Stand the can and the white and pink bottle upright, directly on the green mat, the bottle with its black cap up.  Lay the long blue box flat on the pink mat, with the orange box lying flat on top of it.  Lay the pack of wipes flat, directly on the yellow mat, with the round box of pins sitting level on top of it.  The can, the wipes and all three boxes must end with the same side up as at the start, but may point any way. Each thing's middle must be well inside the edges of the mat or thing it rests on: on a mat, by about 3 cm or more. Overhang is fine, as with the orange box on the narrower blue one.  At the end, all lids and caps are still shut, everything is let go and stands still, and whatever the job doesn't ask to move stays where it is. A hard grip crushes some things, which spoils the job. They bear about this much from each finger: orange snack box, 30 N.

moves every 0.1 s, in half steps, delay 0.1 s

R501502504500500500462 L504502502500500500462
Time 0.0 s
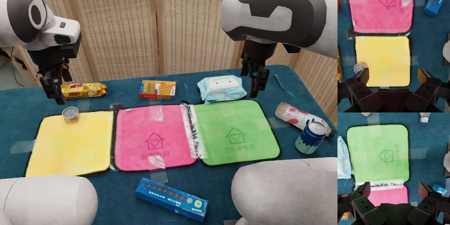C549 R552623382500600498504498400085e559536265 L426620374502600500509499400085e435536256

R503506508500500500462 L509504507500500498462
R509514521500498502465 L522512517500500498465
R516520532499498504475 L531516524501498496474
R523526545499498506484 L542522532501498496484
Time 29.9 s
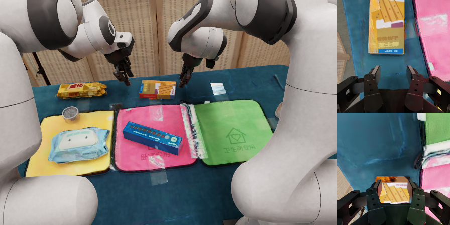C549 R509678449471596503490500401046e552550355 L456676450530595497491500400047e431554350

L509504511
L511504511
L509506511
L507504511
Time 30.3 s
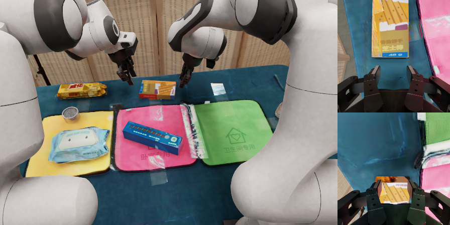C549 R509678449471596503490500401046e552550355 L458677452529596497490499400047e432557352

L509504511
L507502509
L503500504
hold
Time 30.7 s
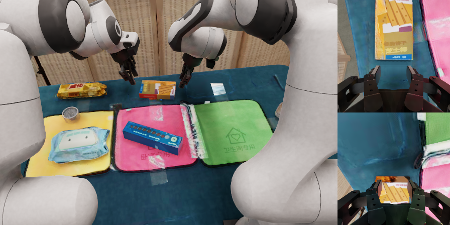C549 R509678449471596503490500401046e552550355 L460678454529596497490499400047e432558354

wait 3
R500510502 L500508500
R500520502 L500518500
R500544502 L500542500
R499554504 L499554504
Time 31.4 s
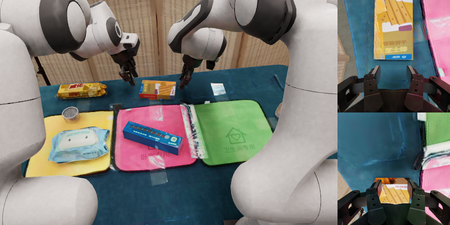C549 R509680448471596502490499401046e552551356 L459681454529596496491499400047e432559355

R497544506 L501544504
R493530507 L507528505
R489522505 L512520503
R489526505 L512524502
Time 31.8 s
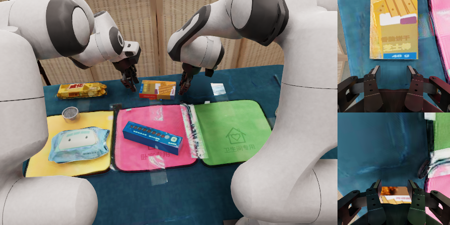C549 R509688449471596502490499400046e552556360 L460689454529596496490499400047e432563358

R493522505 L508520501
R491508507 L510506501
R487502504 L514498502
R483502504 L518500500
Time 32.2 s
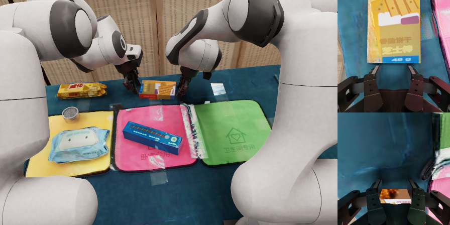C549 R507691449471596503490500400046e551558362 L461692454529596496490499400047e433565359

R485506504 L518502500
R487506506 L516504500
R485504504 L516504500
R486504502 L516504500
